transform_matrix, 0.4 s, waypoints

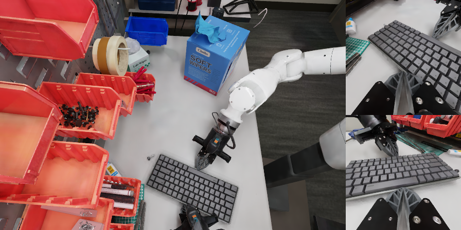R 541 133 25, 38 70 -61, 88 -47 1, 0. L 582 272 21, 26 -56 -78, -91 -41 -2, 0. Camera 623 288 731, 5 -45 -89, -99 -11 0
right matrix: 0.285 0.882 0.376 0.541 0.541 -0.472 0.696 0.133 0.791 0.005 -0.612 0.025; gripper: 0.000
left matrix: 0.311 -0.913 0.264 0.582 -0.720 -0.407 -0.562 0.272 0.621 -0.016 -0.784 0.021; gripper: 0.000

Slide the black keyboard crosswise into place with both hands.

right matrix: 0.290 0.870 0.400 0.497 0.515 -0.494 0.701 0.128 0.807 0.003 -0.591 0.033
left matrix: 0.202 -0.965 0.166 0.563 -0.752 -0.262 -0.605 0.233 0.628 -0.003 -0.778 0.026
